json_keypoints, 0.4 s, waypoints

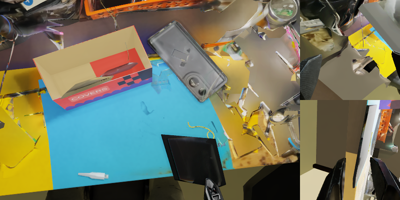R 108 -189 3, 91 25 -34, 33 9 94, 29. L 160 354 254, 70 -40 -59, -47 -88 4, 82. Camera 134 6 846, 17 -9 -98, 0 -100 9
{"right": {"points": [-1.1, -218.7, 44.0, 99.8, -191.1, -19.7, 115.7, -186.5, 26.5]}, "left": {"points": [75.9, 402.1, 324.8, 136.3, 309.1, 256.1, 183.9, 399.4, 251.7]}}

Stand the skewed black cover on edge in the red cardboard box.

{"right": {"points": [12.8, -217.8, 43.7, 119.1, -189.6, -5.2, 125.4, -187.9, 13.7]}, "left": {"points": [76.0, 401.9, 324.9, 136.3, 308.8, 256.2, 183.9, 399.1, 251.8]}}
